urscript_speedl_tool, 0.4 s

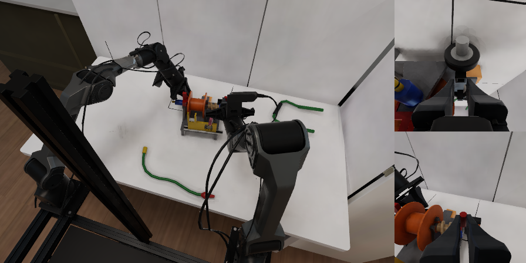R 102 632 576, -8 27 96, 100 4 7, 10. L -40 713 683, 50 86 -7, 16 -1 99, 18. Camera 799, 0 82 57, 100 0 0

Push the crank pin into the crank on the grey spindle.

speedl(in_tool([-0.005, -0.017, 0.018, 0.04, 0.05, -0.07]), a=5) # right
rq_move(255) # right
speedl(in_tool([0.000, -0.001, 0.000, 0.00, 0.00, 0.00]), a=5) # left
rq_move(255) # left
